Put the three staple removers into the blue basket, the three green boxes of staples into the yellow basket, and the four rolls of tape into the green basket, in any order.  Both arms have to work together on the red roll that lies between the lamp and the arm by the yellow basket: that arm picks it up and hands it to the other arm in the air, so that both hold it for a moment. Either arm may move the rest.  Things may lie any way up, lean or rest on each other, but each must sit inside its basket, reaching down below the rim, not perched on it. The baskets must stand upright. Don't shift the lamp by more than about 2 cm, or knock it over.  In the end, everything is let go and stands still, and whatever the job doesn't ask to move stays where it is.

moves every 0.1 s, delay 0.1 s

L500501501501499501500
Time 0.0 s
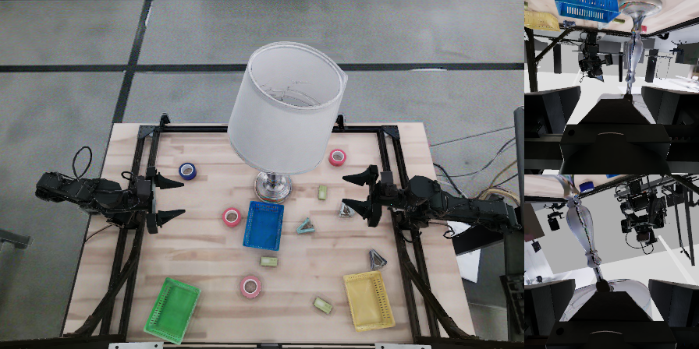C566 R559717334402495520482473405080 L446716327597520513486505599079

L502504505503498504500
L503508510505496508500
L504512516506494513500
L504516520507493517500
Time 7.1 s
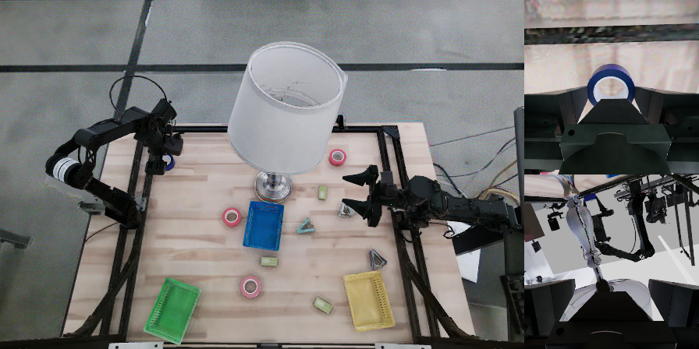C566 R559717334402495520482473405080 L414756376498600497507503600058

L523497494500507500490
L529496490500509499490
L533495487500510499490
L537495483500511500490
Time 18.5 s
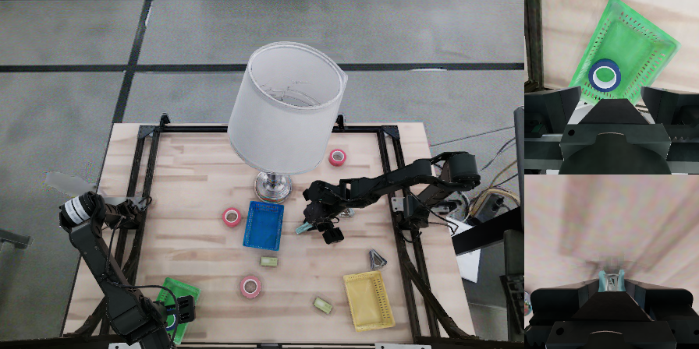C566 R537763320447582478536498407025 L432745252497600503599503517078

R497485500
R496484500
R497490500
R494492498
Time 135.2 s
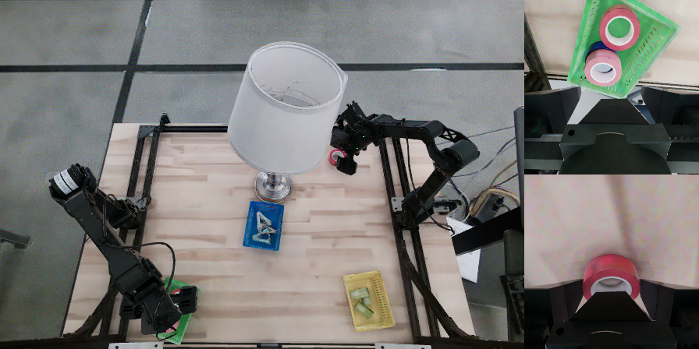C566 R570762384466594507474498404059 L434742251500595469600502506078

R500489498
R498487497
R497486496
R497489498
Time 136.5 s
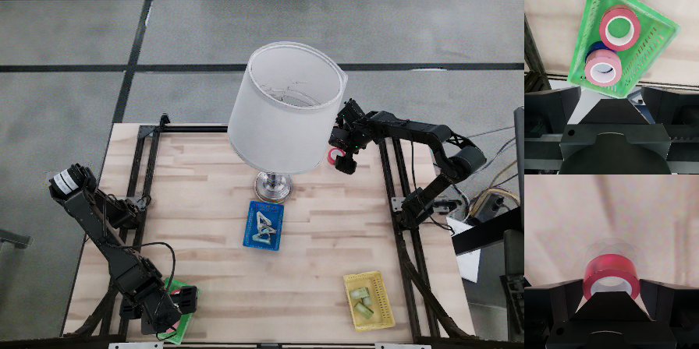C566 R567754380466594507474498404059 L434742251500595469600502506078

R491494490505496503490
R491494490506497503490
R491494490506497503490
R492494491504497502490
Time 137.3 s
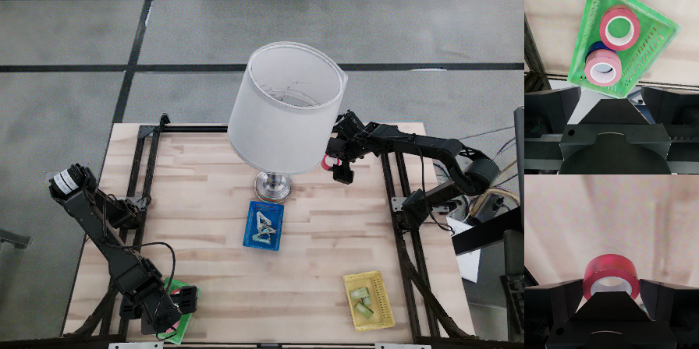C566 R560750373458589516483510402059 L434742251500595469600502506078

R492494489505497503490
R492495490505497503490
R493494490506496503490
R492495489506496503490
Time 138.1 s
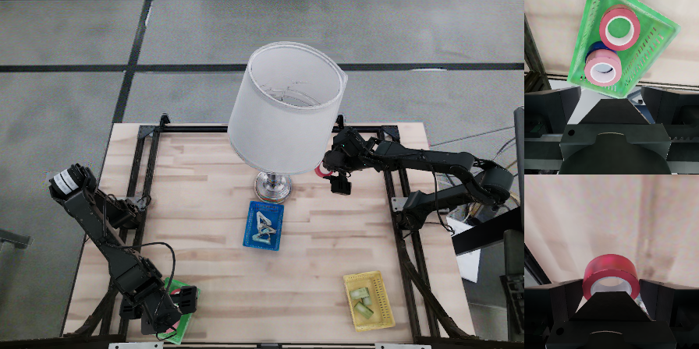C566 R553746365448582525492524403059 L434742251500595469600502506078

R492494489506496504490
R492495489505497504490
R492495490505497503490
R491495490506497503490
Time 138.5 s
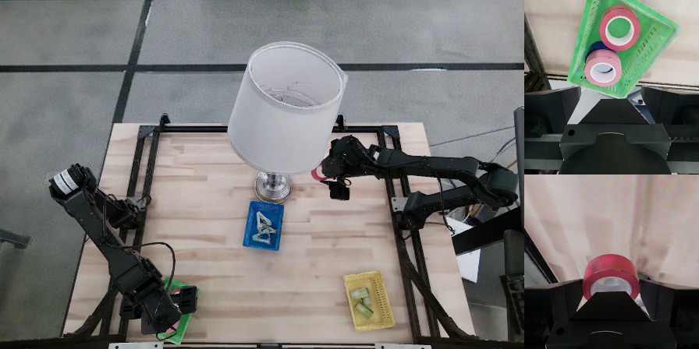C566 R550744360443577528496532405059 L434742251500595469600502506078

R491494490506496503490
R492494490506496503490
R492494490506496504490
R492495490505497504490
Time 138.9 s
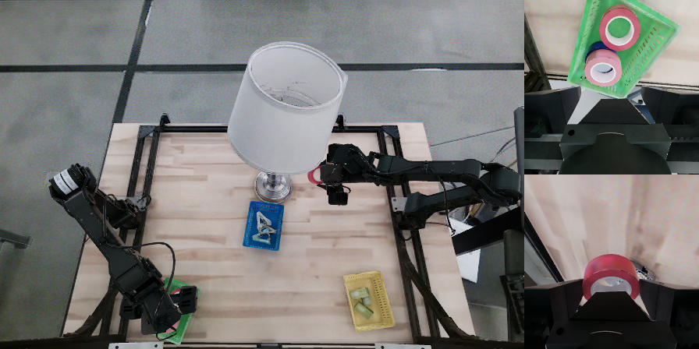C566 R547741356438572531500539408059 L434742251500595469600502506078

R492495490505497503490
R491494490506496503490
R490495490506496503490
R491495489506496503490
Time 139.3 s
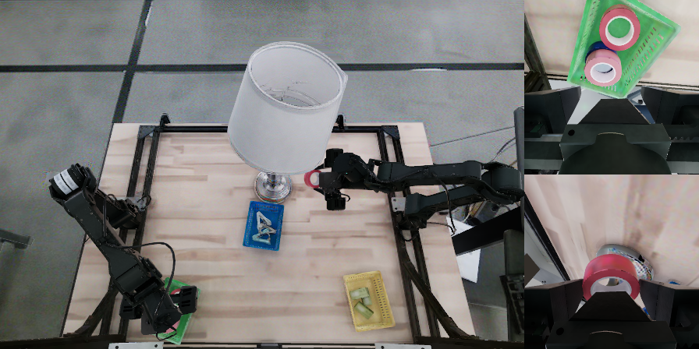C566 R543739353433567533502546411059 L434742251500595469600502506078

R491494491506497503490
R491495491506496503490
R491495490506496503490
R491495489506496503490
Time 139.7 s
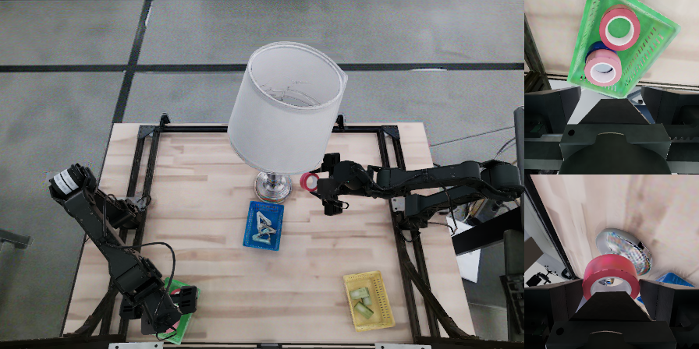C566 R539737349429561535505554416059 L434742251500595469600502506078

R491495490506496504490
R491495491505496503490
R491495491505497503490
R490494490506497503490
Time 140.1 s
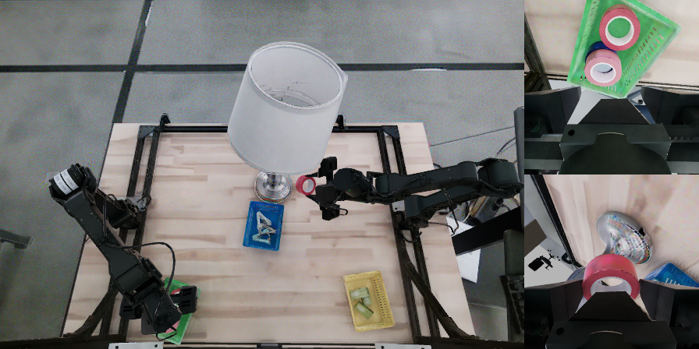C566 R535735345424555535507560421059 L434742251500595469600502506078

R490495490506496503490
R490495490506496503490
R491495491506496503490
R491495491506496503490
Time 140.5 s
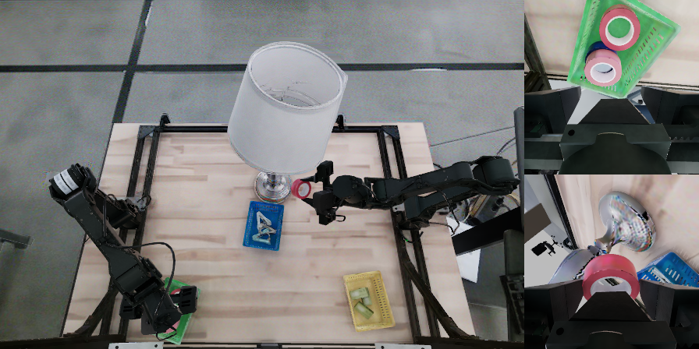C566 R531733341420548535508567426059 L434742251500595469600502506078

R491495491506496503490
R490495491506496503490
R490495491506496504490
R491495492505497503490
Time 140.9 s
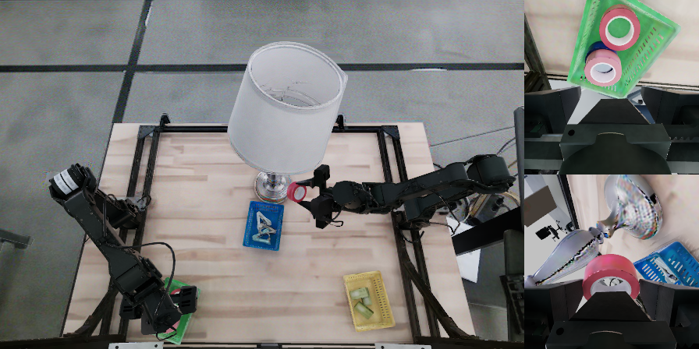C566 R527731338416541534509573433059 L434742251500595469600502506078

R491495492505497503490
R490494491506497503490
R489493490506496503490
R489493491506496504490
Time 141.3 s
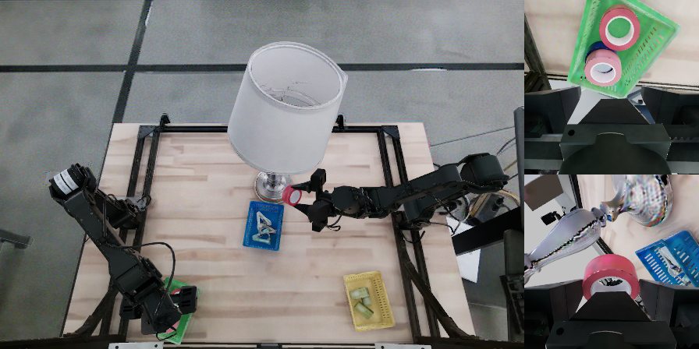C566 R523729334412535532509579439059 L434742251500595469600502506078

R490494492506496504490
R490494491506496503490
R490495491506496502490
R489494491506496503490
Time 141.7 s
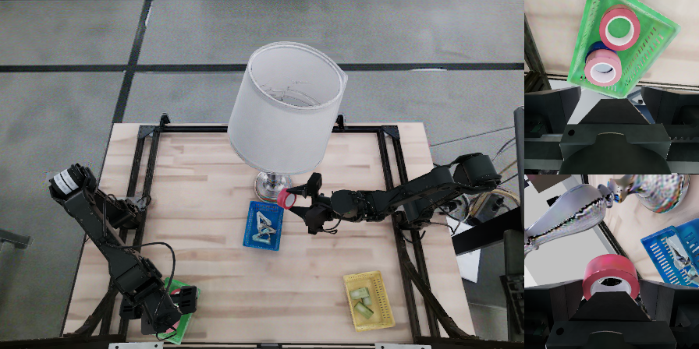C566 R519727331409529530509584446059 L434742251500595469600502506078

R489494492506496504490
R490494492505497503490
R490494492505497503490
R489494491506496503490
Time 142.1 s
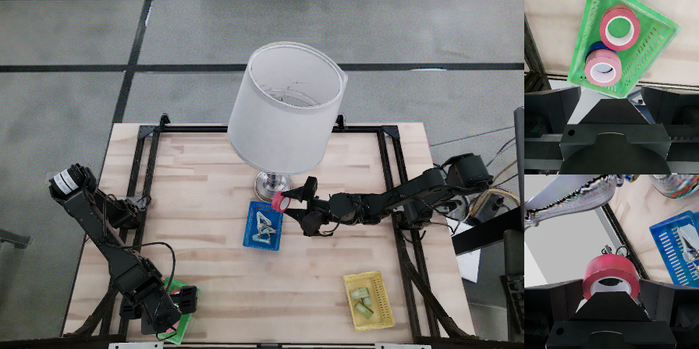C566 R515724328406522527508588453059 L434742251500595469600502506078

R488493492506496504490
R488493491506496504490
R490494492505496503490
R490493492505496503490
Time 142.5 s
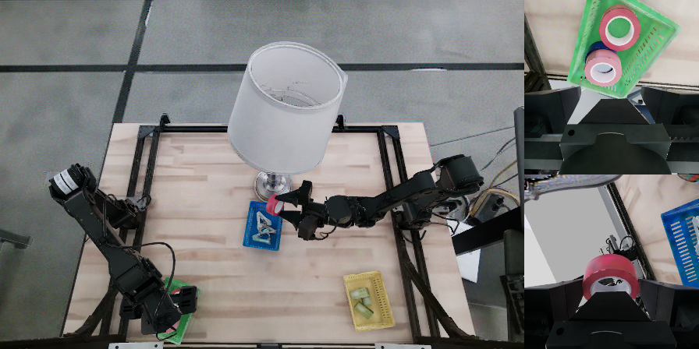C566 R510722324404516523506592461059 L434742251500595469600502506078

R489493492506496503490
R488493492506496504490
R488494492506496504490
R489494492506496503490
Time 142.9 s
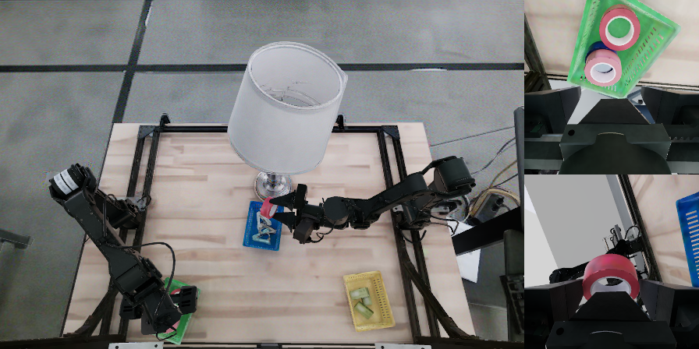C566 R506720322402510519503595468059 L434742251500595469600502506078

R490493492506496503490
R489493493506496503490
R488493493506496503490
R488493492506496503490
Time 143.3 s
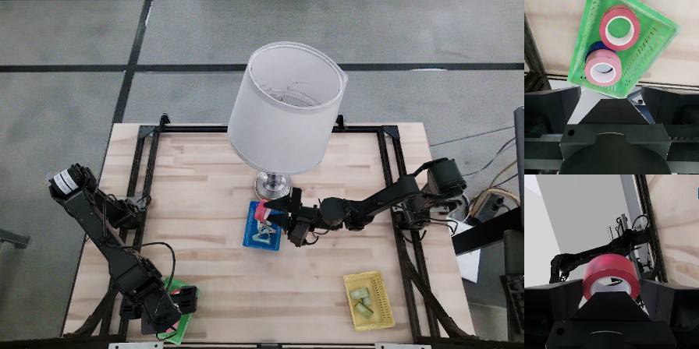C566 R502717318401504514501597476059 L434742251500595469600502506078

R489494493505497503490
R489493493505496504490
R489492493506496504490
R489492493506496504490
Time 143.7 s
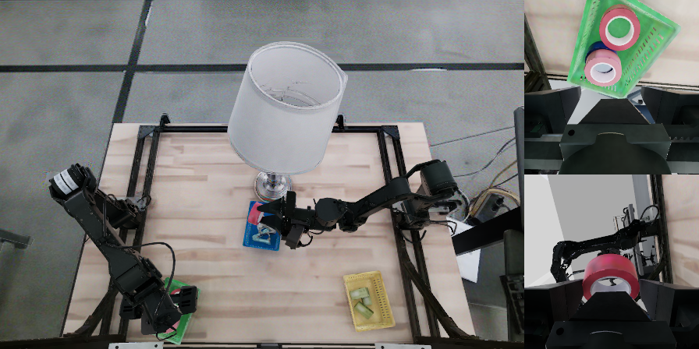C566 R497715316400499508497599483059 L434742251500595469600502506078

R489493493506496503490
R489494494505497503490
R489493493505496503490
R489492493506496503490
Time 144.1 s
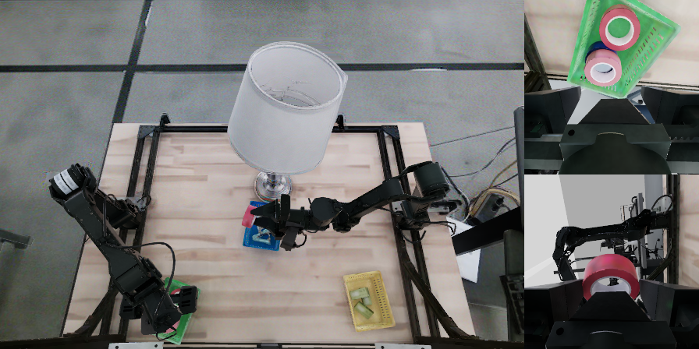C566 R493712313400494502494599491059 L434742251500595469600502506078

R489491494506496503490
R489491493506496504490
R489492494505496504490
R490492494505497503490
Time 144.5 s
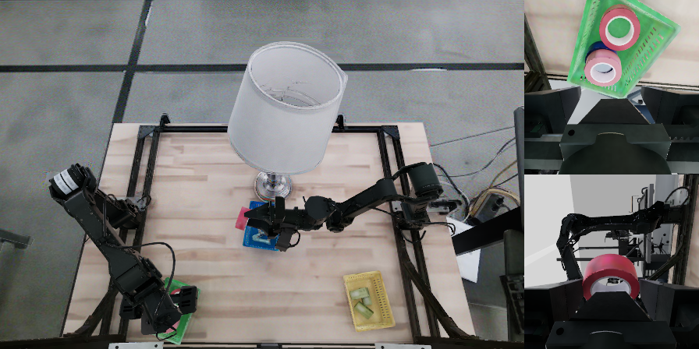C566 R488709311401489496489599498059 L434742251500595469600502506078

R490491495505498502490
R490490495504497502490
R490489494504497502490
R491491495504497502490
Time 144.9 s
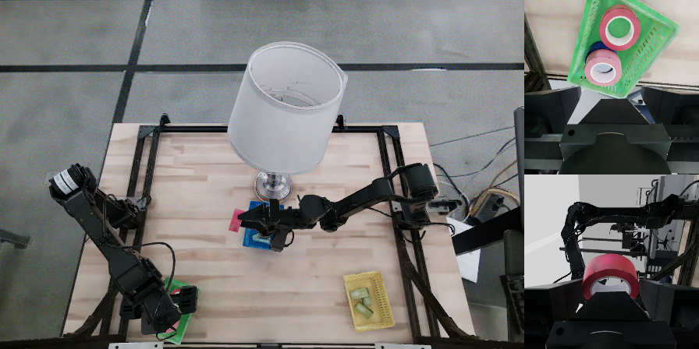C566 R484705308401486491486599504059 L434742251500595469600502506078

R492490495503498501490
R493488495
R494488496
R494486495
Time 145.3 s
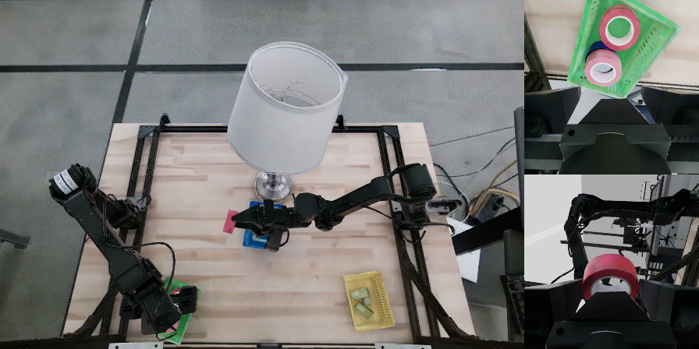C566 R481702307402486488485599507059 L434742251500595469600502506078

R495487495
R495487496
R495486496
R496487496
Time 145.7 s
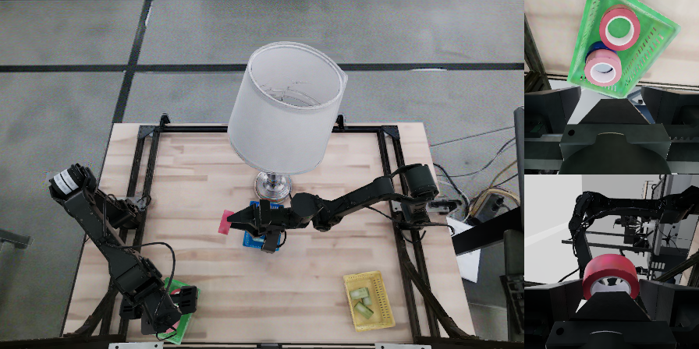C566 R478697305402486488485599507059 L434742251500595469600502506078

R499493498
R500498499
hold
hold
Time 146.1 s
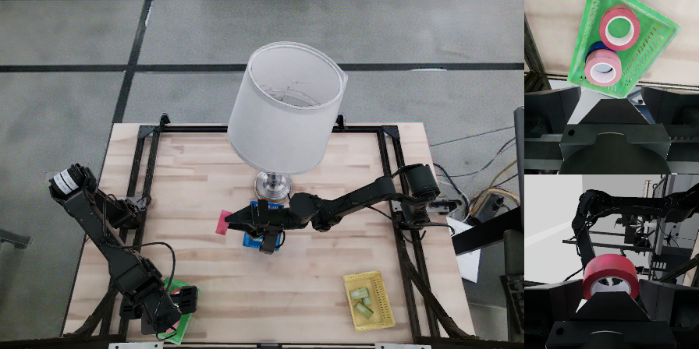C566 R478695304402486488485599507059 L434742251500595469600502506078

L503499501499498499500
L511493507495493497500
L522487515491486494500
L531481524487479490500
L536476533484474487500
